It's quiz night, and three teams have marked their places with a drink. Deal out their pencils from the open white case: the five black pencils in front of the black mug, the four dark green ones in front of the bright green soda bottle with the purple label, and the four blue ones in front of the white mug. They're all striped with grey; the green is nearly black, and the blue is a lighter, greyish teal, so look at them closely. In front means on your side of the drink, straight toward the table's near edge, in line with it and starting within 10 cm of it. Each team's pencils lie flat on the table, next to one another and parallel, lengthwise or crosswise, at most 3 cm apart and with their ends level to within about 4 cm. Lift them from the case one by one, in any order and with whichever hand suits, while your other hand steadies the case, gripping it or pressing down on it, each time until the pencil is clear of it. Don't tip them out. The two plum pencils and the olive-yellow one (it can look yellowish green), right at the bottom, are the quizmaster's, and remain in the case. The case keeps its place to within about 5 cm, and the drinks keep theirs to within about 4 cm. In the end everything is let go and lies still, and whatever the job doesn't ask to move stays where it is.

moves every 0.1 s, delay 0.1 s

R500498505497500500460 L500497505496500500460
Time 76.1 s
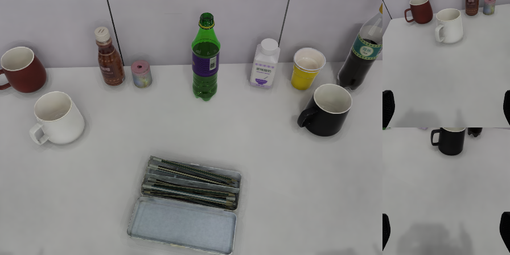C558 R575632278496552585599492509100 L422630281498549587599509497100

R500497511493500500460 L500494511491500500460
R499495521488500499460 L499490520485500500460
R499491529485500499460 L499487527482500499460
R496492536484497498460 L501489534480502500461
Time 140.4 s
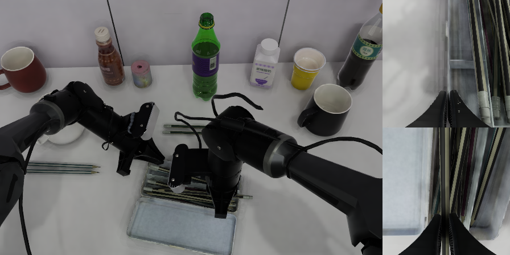C558 R513665321498600499511501599006 L481674343565575486480498402002

R536502519509498500500
R537502519509498500500
R537502519509497501500
R537501519509498501500
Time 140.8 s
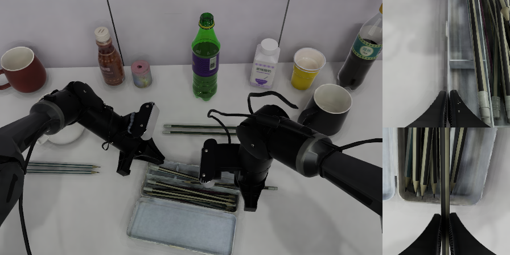C558 R524666325498600505510495599006 L481674343565575486480498402002

R537501519509497500500
R537501519509498500500
R537501519509497500500
R537501519508497500500
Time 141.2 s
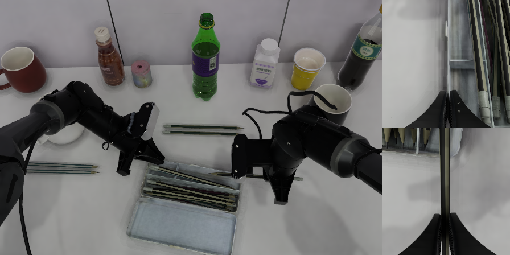C558 R539666331498599514508486599006 L481674343565575486480498402002

R537501519508497500500
R538501519509498500500
R538501518509498500500
R538501519509498500500
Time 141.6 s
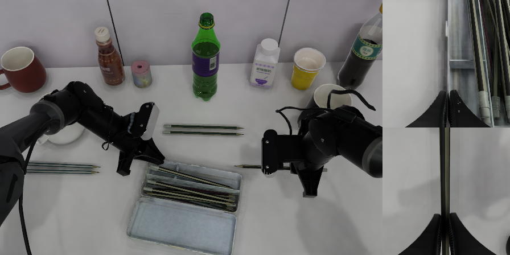C558 R551667335498598520506480598006 L481674343565575486480498402002

R537501519509497500500
R537501519509497501500
R536500518509498501500
R536500519508498501500
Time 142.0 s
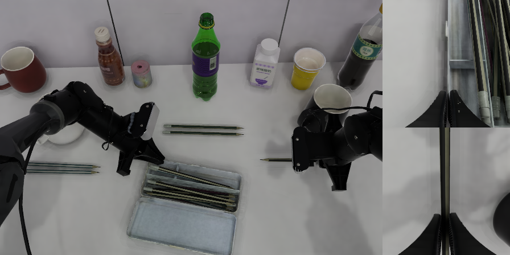C558 R565668340499596528503472596006 L481674343565575486480498402002

R533502518508499501500
R529505516507499501500
R522507514506499501500
R514514511504499501500
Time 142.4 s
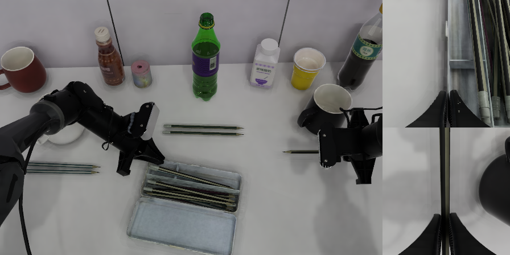C558 R578667345498593536501464593006 L481674343565575486480498402002

R507517508
R503518506
R501516505
R501514505
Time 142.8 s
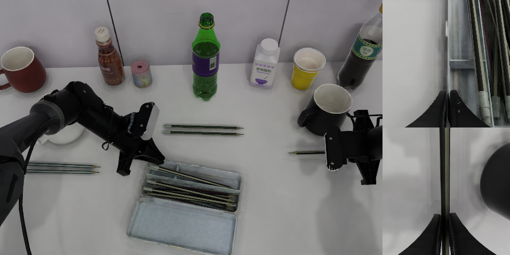C558 R582671347497592538500462592006 L481674343565575486480498402002

R501511505
R500511504
R500512504
R499514503
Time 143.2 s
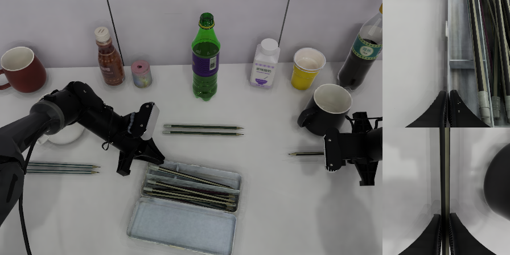C558 R582673347497592538500462592006 L481674343565575486480498402002

R499511503
R499508503
R499506503
R499505503500502501514
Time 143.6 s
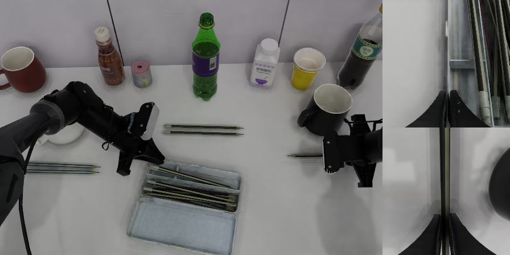C558 R582675347497592538500462592006 L481674343565575486480498402002

R499505503500502501507
R499504502
R499502502
hold
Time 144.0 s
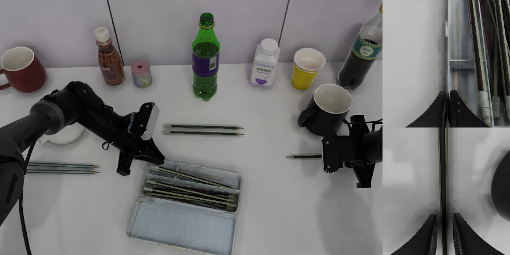C558 R582677348497592538500462592013 L481674343565575486480498402002

hold
hold
hold
hold
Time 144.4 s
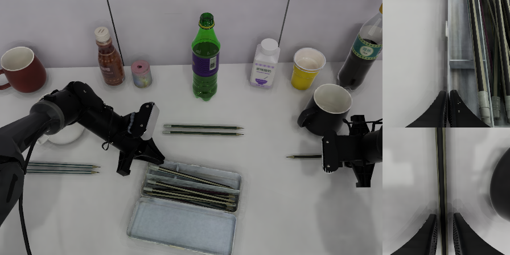C558 R582677348497592539502461592013 L481674343565575486480498402002

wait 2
R499491496
R497482492
R486476489
R474473487
R466475487
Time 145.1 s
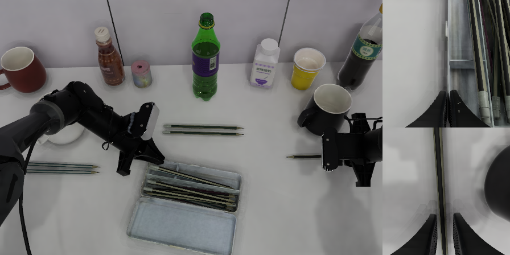C558 R579672347496592539503461592013 L481674343565575486480498402002

R464478486
R463482487498500500500
R462484488497500501500
R461487491496501502500
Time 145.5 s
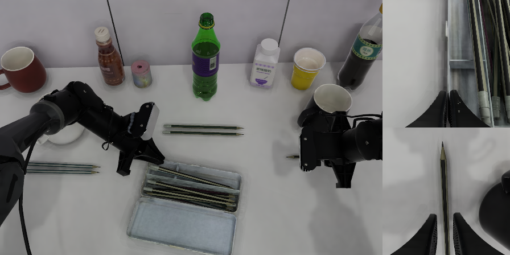C558 R568667344495592538503462593013 L481674343565575486480498402002

R460487494497501503500
R460489495496502504500
R460493495495502504500
R459496495494502505500
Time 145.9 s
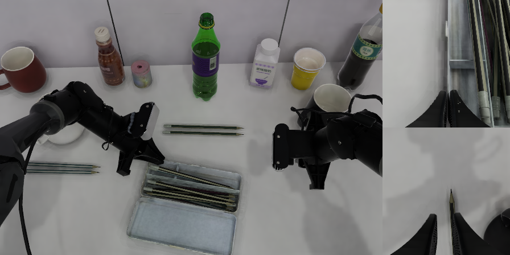C558 R552664341491594533506468594013 L481674343565575486480498402002

R458497495493503505500
R457497495493503506500
R457497494493503506500
R457497494493503506500
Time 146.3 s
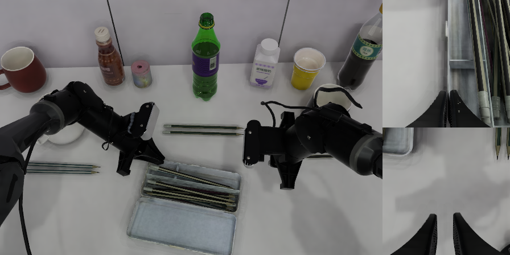C558 R538665339487596526511475596013 L481674343565575486480498402002

R457497494493503506500
R456497494493503506500
R456496494493502506500
R456496493493502506500
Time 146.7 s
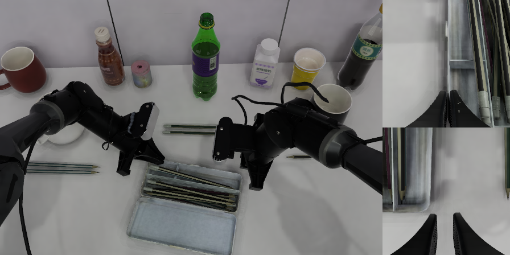C558 R524665338481596519515483597013 L481674343565575486480498402002

R457496493493502506500
R457496493492503506500
R460496494493503506500
R471496495494502504500
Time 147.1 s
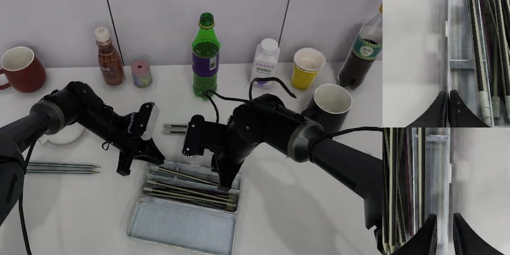C558 R511665336476596513519491598013 L481674343565575486480498402002

R476497496496501503500
R479497497497501503500
R480497497497500503500
R483497496498500503500
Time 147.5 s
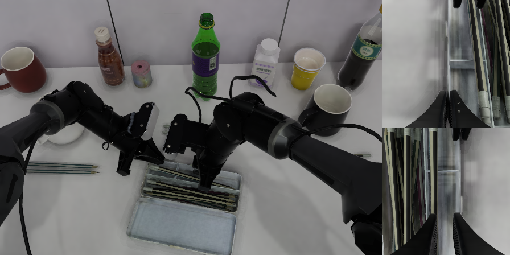C558 R501666335472596508522498598013 L481674343565575486480498402002

R486497497498500503500
R491499498
R493501499
R495502499
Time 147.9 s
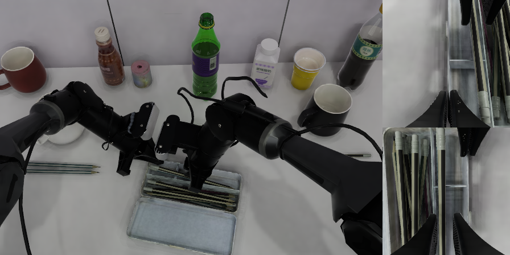C558 R497667334470595506523501597013 L481674343565575486480498402002

R495503500
R495504500
R496503500
R497501499
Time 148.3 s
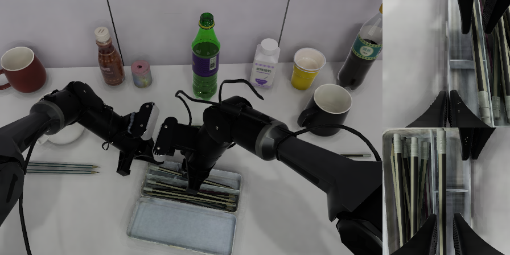C558 R496668334470595506523501597013 L481674343565575486480498402002

hold
R499498499
R499498499
R499498499
R499498499
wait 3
R500500499
R501501498
R500501498
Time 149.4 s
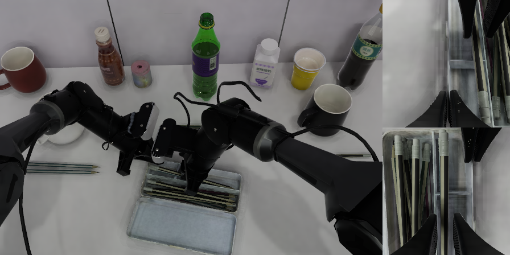C558 R496669334470595506522501597013 L481674343565575486480498402002

R500501499
R500501500
R500502501
R500503501
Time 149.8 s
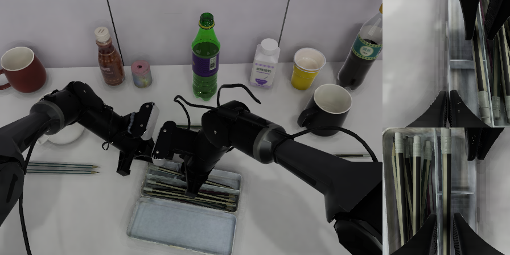C558 R496670333470595506523501597013 L481674343565575486480498402002

R500503501
R500503500
R501502500
hold
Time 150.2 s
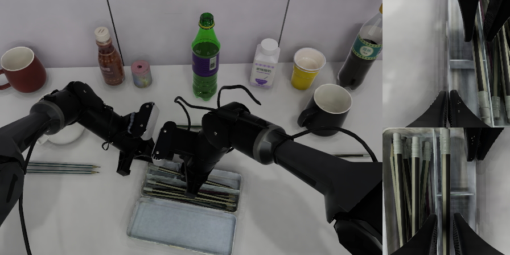C558 R496671334469595506523501597013 L481674343565575486480498402002

hold
hold
hold
R500502501
R500502501
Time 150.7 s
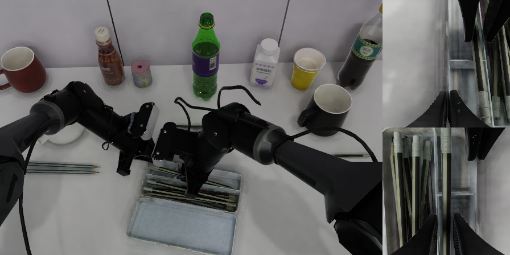C558 R496671334469595506522501597013 L481674343565575486480498402002

R501502501499501500495
R501502501499501500495
R501502501499501500495
R500502501500500500495
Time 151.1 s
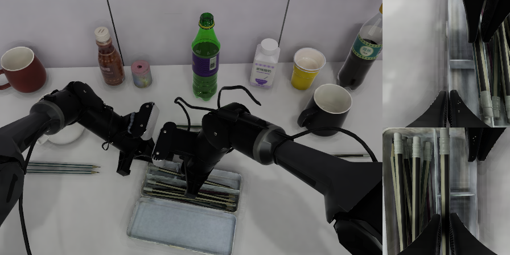C558 R495671334469595506522501597006 L481674343565575486480498402002

R500502500500500500495
R500502500
R500502500
R500500500500500500506
R500498500
R500494499
R500490499
R502486498499500498500
R503483497499500497500
R506483497499500494500
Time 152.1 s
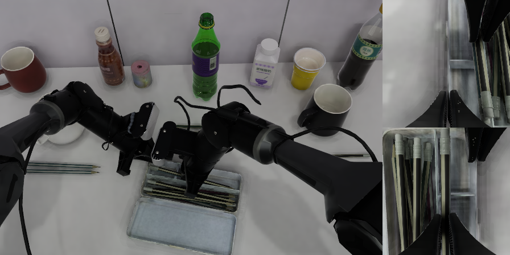C558 R495671333469595506522501597006 L481674343565575486480498402002

R508486497499500492500
R507488497500500494500
R507490497500500493500
R508491498500500493500
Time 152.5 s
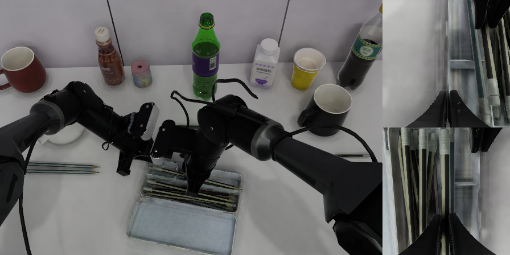C558 R497668332475597503523503597006 L481674343565575486480499402002

R507490499500500494500
R507492498500500493500
R508493498499500492500
R506494499500500494500
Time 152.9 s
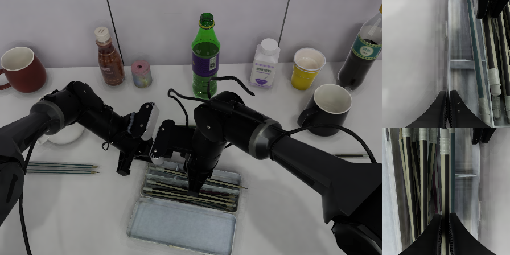C558 R499667331480598502523503597006 L481674343565575486480499402002

R504495500500500496500
R503496501
R502495501
R501495501
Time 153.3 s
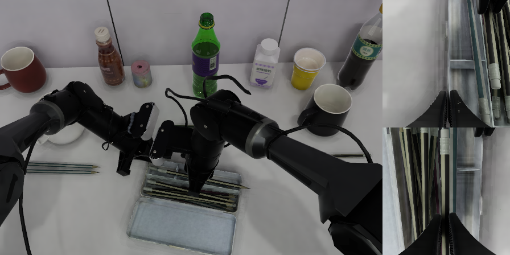C558 R500666331485599501523503597006 L481674343565575486480499402002

R501495502
R501496501
R501497500
hold
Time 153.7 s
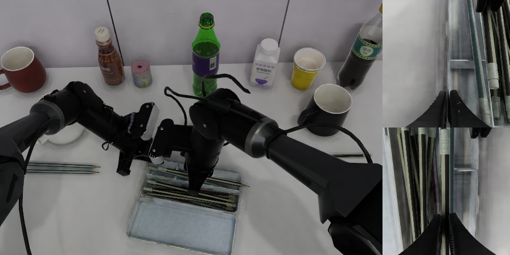C558 R500666331485599502523502597006 L481674343565575486480499402002

hold
hold
hold
R510500502502499500500
R521500504503498500500
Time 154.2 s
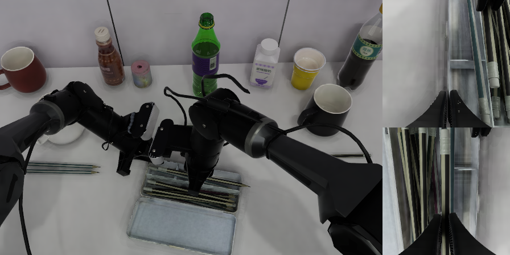C558 R500665331486599502523502597006 L481674343565575486480499402002

R533502506505497500500
R541502509506497500500
R544503511507496500500
R544503511507496500500
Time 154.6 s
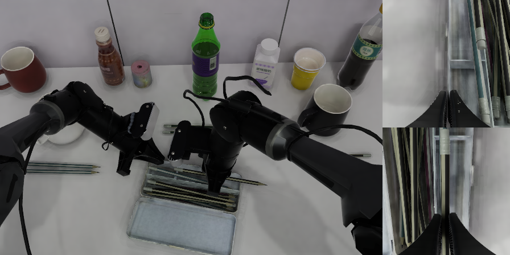C558 R510666332487599505520498598006 L481674343565575486480499402002

R544503510507495500500
R544503510507495500500
R544502509507495500500
R544503509507496500500
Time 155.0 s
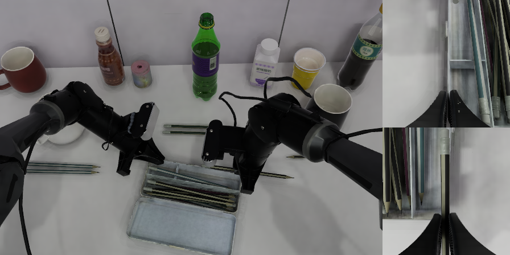C558 R524666335486599510516492598006 L481674343565575486480499402002

R544503509507496500500
R544503509507496500500
R544503508507496500500
R543503508506496500500
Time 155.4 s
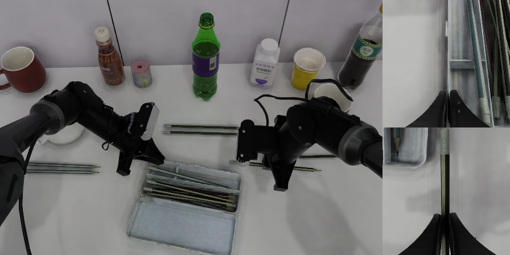C558 R539667338487598516511485598006 L481674343565575486480499402002

R542503507506496500500
R542503507506496500500
R542503506506496501500
R542503506507496501500
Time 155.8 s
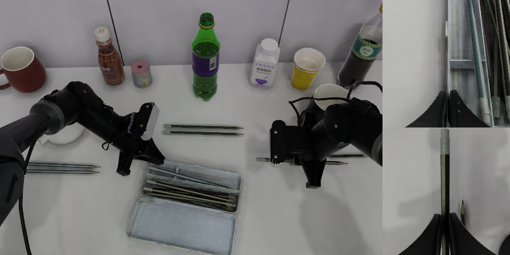C558 R552668340487597521507480598006 L481674343565575486480499402002

R539505506506497501500
R533507506506497500500
R527507505505498500500
R517511503503499501500
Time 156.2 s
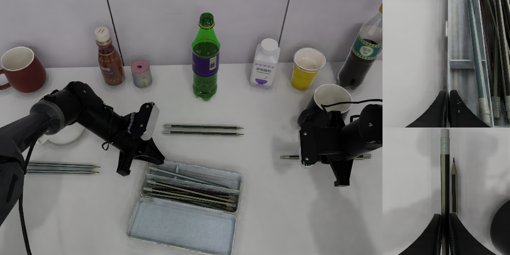C558 R565669342486595526502474596006 L481674343565575486480499402002

R510515501
R505518500
R504518499
R504517499
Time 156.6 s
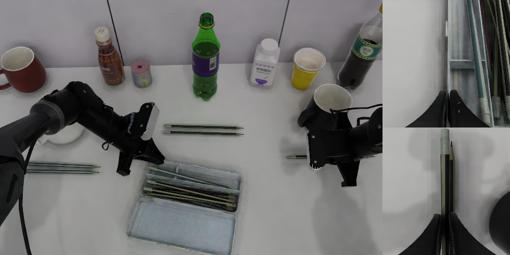C558 R569671344485594529500470596006 L481674343565575486480499402002

R504513499
R503513498
R502514498
R502515498
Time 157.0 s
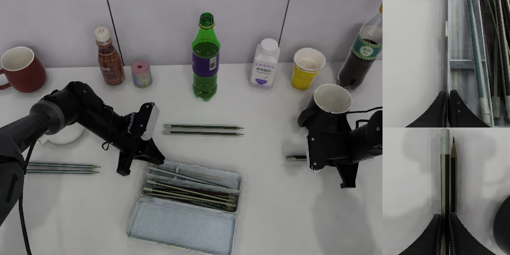C558 R570674344485594529500470595006 L481674343565575486480499402002

R502513497
R502510497
R502508497
R502507497500501501514
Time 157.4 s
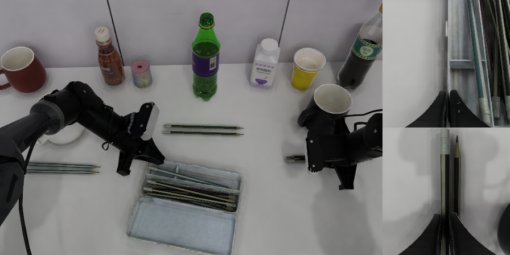C558 R569676344485594529500470595006 L481674343565575486480499402002

R502507497500501501506
R502507497
R502505498
R501503498
